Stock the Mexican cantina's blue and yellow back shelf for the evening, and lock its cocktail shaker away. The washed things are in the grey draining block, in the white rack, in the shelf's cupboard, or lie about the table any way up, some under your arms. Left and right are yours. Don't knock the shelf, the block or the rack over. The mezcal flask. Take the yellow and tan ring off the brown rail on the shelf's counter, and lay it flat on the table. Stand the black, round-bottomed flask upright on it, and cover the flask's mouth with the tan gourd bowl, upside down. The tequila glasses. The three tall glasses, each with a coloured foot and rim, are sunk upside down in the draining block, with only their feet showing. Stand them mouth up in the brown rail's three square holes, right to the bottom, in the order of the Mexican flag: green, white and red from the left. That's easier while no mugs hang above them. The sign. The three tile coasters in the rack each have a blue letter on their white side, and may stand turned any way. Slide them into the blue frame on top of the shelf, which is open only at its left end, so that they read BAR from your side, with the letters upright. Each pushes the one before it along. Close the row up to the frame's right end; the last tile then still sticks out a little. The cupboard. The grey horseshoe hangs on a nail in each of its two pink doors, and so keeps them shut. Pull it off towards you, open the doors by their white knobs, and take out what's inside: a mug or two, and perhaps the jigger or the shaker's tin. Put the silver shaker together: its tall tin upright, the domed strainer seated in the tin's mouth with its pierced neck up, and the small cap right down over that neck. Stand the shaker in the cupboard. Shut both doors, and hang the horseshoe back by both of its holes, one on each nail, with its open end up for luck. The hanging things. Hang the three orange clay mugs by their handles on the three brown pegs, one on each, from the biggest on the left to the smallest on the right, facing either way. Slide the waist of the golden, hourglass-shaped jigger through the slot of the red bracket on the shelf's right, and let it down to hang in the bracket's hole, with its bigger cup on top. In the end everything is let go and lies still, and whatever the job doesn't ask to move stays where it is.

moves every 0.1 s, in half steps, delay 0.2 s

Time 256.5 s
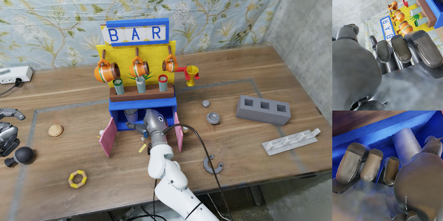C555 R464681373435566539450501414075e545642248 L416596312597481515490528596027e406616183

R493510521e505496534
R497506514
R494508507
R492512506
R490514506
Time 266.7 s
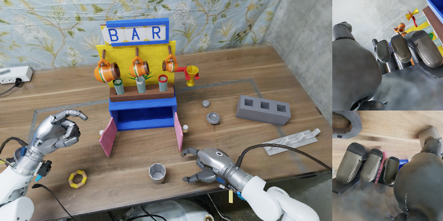C555 R518681322446584500504502400072e623615230 L440619323596480482517497598050e417635218

R551486553501498476500 L499498504498504500500
R551484563503496476500 L499498504
R531486544504498484500 L498498502500504500500
R528490549503500486500 L498500502e484488509
R526494557501498486500 L497500503500504500500e482488508
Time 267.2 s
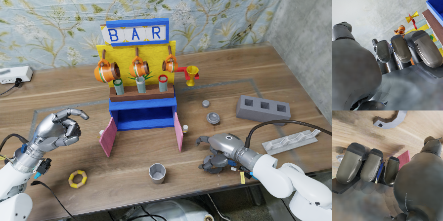C555 R530678333463593500506502400072e627609239 L440619323596480479521497598050e416634220

R532490573502498482500 L502504502498506502500
R523492552501500488500 L502500502
R519494552500500490500 L497498503
R522498558499498485500 L497500503500504500500
R526492576502498484500
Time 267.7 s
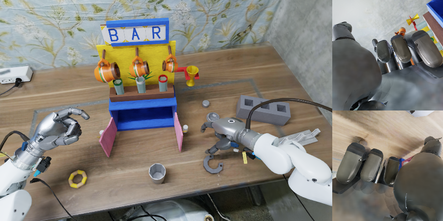C555 R535677345474597499508501400072e626607249 L440619324595481476524498597050e413632222

R516490555503498488500 L497498503e484488507
R517494553503498488500 L498498502498504500500e481486504
R522498558501498486500 L502502502498506502500
R527494570501500486500
R519492553500500490500 L497500503500502500500
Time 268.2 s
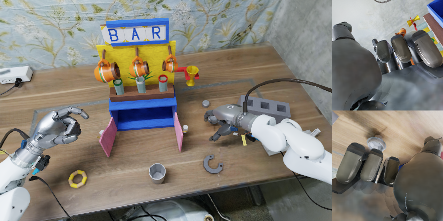C555 R541677360486599500510501400072e624607259 L440619324594481472528498596050e411630224

R513494544500498492500
R510498537500498492500 L498498502498502500500
R512498536502500492500 L500498502e485488505
R508498528501500494500 Le484486507
R505498522499500494500 L502502500500502502500
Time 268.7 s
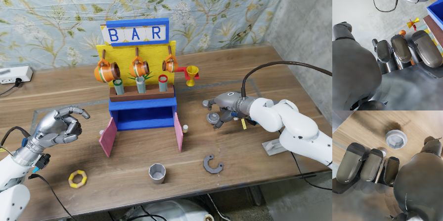C555 R545675371495600500510501401072e621607268 L440619324594481471529499596050e411630226

R504498517
R505498515500498498500 L498500502
R505500513501498496500
R507502514 L498498502500502500500
R503500513498500498500 Le488490506
